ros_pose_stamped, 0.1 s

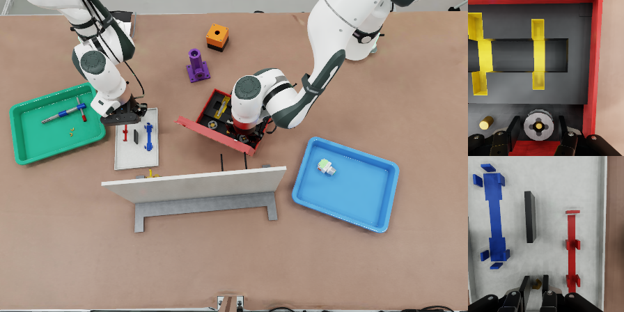R 331 -358 15, 0 0 -100, 10 -100 0, 20. L 421 58 19, 0 0 -100, 43 90 0, 51. Camera 850 35 1043, -33 -1 -94, 0 100 -1
right_pose: {position: {x: 0.3308, y: -0.3582, z: 0.0149}, orientation: {x: -0.999, y: -0.048, z: 0.001, w: 0.002}}
right_gripper: {position: 0.0198}
left_pose: {position: {x: 0.4210, y: 0.0583, z: 0.0191}, orientation: {x: 0.221, y: 0.975, z: -0.003, w: 0.000}}
left_gripper: {position: 0.0508}

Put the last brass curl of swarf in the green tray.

right_gripper: {position: 0.0181}
left_pose: {position: {x: 0.4210, y: 0.0582, z: 0.0192}, orientation: {x: 0.221, y: 0.975, z: -0.003, w: 0.000}}
left_gripper: {position: 0.0467}
